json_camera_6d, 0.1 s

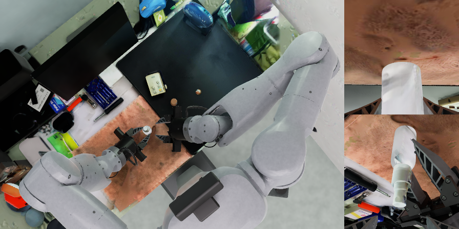R -46 48 1219, -69 5 72, -1 100 -7, 35. L -90 57 1323, 58 -48 66, -68 -73 8, 28. Camera 1366, 0 -9 -100
{"right": {"position": [-0.046, 0.048, 1.219], "rotation": [0.723, 0.056, 0.689, -0.008, 0.997, -0.073], "gripper": 0.035}, "left": {"position": [-0.090, 0.057, 1.323], "rotation": [-0.442, 0.494, 0.749, -0.684, -0.726, 0.076], "gripper": 0.028}}

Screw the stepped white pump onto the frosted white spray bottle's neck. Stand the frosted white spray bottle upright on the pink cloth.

{"right": {"position": [-0.046, 0.049, 1.218], "rotation": [0.723, 0.057, 0.689, -0.009, 0.997, -0.073], "gripper": 0.036}, "left": {"position": [-0.093, 0.057, 1.325], "rotation": [-0.448, 0.497, 0.743, -0.686, -0.724, 0.071], "gripper": 0.000}}
